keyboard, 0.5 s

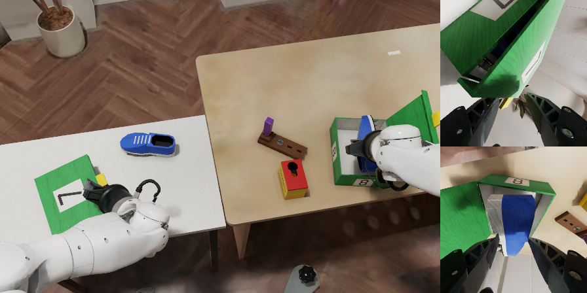R 384 922 517, 11 82 56, -99 16 -3, 50. L -320 967 428, -64 46 61, -65 -75 -12, 44. Camera 1051, 0 88 48, 100 0 0

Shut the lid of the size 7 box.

R> d21 f3 w4 x41 L> f12 e1 j2 x1
